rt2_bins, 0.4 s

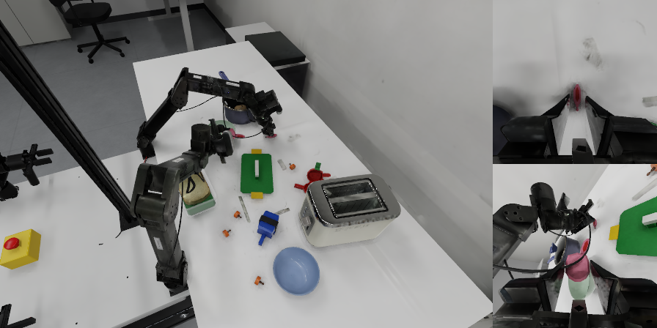R 327 92 129, 76 55 -35, 1 -54 -84, 44. L 536 137 31, 43 -6 -90, -13 -99 0, 29. Camera 123 -568 798, 24 58 -78, 92 -39 0

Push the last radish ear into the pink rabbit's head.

0 128 128 128 128 128 128 255 132 128 120 128 128 128 167
